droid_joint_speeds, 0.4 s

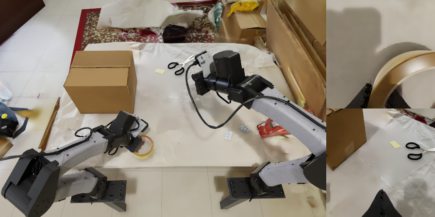R joints 36 78 72 -28 0 0, 340 -70 282, 68 48 -55, 57 -82 0, 0. L joints -32 66 26 -23 3 7, 205 168 33, 35 -29 -89, -65 -76 0, 17. Camera -162 49 844, 55 0 -84, -2 -100 -1

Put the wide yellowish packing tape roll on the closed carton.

[0.00, 0.00, 0.00, 0.00, 0.00, 0.00, 1.00, 0.18, -0.18, 0.68, -0.87, 0.06, 0.07, 1.00]
